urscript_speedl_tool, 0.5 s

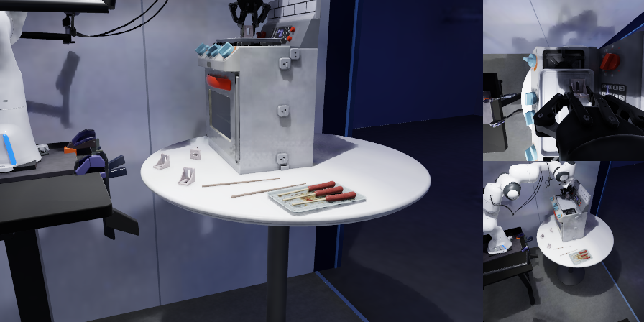R 20 -41 1333, -7 96 28, 96 -1 30, 36. Camera 367, 0 29 96, 100 0 0

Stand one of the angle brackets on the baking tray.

speedl(in_tool([0.000, 0.001, 0.000, 0.00, 0.00, 0.00]), a=5)
rq_move(175)
